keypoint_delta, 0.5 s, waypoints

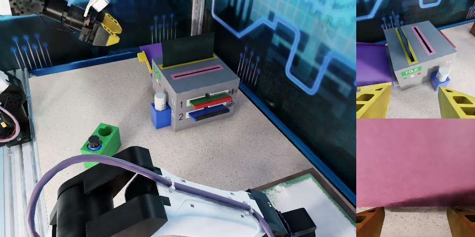R 161 645 186, 12 96 -24, 89 0 46, 65. L -160 397 781, 90 43 3, 3 0 -100, 49. Camera 658, 2 67 74, 100 -3 0

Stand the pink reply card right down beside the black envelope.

R476500544495505510498503523 L500500500500500496500500505
